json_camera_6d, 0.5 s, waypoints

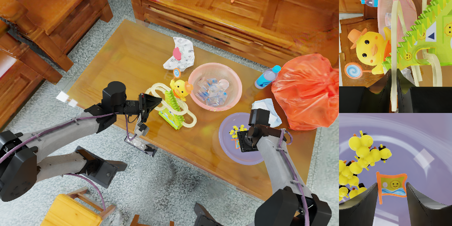R 340 141 742, 35 28 89, 7 94 -33, 41. L -43 -48 654, 94 3 33, -30 49 82, 7. Camera 986, 0 -32 -95
{"right": {"position": [0.340, 0.141, 0.742], "rotation": [0.935, -0.174, -0.309, 0.068, 0.943, -0.326], "gripper": 0.041}, "left": {"position": [-0.043, -0.048, 0.654], "rotation": [0.135, 0.869, -0.477, -0.300, 0.494, 0.816], "gripper": 0.007}}

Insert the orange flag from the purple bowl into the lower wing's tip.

{"right": {"position": [0.340, 0.141, 0.742], "rotation": [0.935, -0.174, -0.308, 0.068, 0.943, -0.326], "gripper": 0.034}, "left": {"position": [-0.059, -0.028, 0.653], "rotation": [0.109, 0.912, -0.396, -0.203, 0.411, 0.889], "gripper": 0.000}}
